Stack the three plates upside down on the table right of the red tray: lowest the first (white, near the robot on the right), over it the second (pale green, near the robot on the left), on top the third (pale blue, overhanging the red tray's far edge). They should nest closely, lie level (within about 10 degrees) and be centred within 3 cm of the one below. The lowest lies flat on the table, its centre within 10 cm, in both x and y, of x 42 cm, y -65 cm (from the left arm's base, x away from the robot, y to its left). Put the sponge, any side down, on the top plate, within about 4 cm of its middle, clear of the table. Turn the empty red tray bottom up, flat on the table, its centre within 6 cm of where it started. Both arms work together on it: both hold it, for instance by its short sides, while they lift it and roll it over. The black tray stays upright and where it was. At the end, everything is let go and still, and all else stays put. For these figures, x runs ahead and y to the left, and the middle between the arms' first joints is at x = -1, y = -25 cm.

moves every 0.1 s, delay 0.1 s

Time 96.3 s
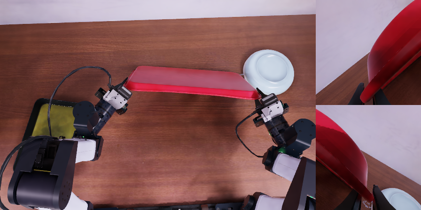C569 R575683334463507593584460536009 L476683342553505584575543450008

R496500500 L505500498
R496500500 L505500498
R497500500 L505499498
R497500500 L505499498
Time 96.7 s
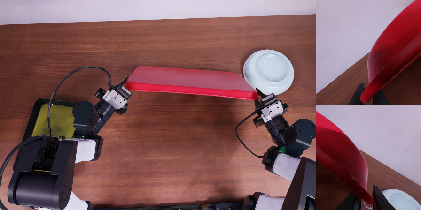C569 R574682334462507592584460537009 L476683342553505584575542450008

R497501500 L505499498
R497501500 L505499498
R497501500 L504499498
R498501500 L504499498
R498501500 L504499498
L504499498
R498501500 L504499498
R498501500 L504499498
L504499498
R499501500499499501490 L503492493503502503539
R500501500 L501486489507501507539
R506501501499502501493 L492478486511497512518
R514500504499507501495 L480478489513491516500
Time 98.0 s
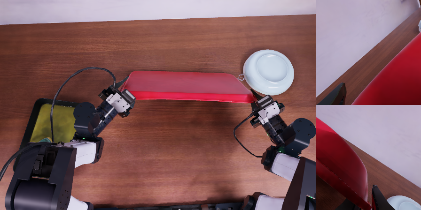C569 R570682333455507589580459544008 L481680337561505579568547444047

R516500505499508502495 L479479490515489519500
R518500506499510502493 L479480492516487520500
R520501507499511501493 L481483495517486522500
R520501507499511501493 L482487497516485523500
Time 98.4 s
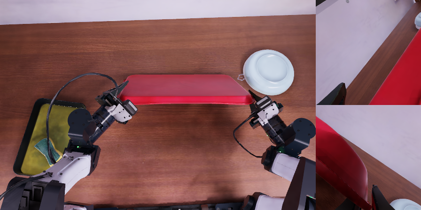C569 R569682332452506588579459546008 L482672329562503578558565451047

R519501507499511501493 L485494502516484525500
R517500506499510501493 L488496505516483525500
R516500506499509501493 L491499508516483526500
R513500505499508501493 L492501510515482526500
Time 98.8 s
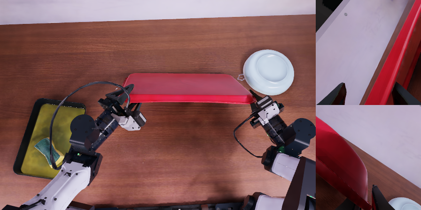C569 R571682333456506589581460543008 L487668325562504579542583463047

R509500504499505501493 L497502514516482526500
R505500503499503501493 L501501518516481526500
R504500502 L505499521516481525500
R503500502 L508494525516481523500
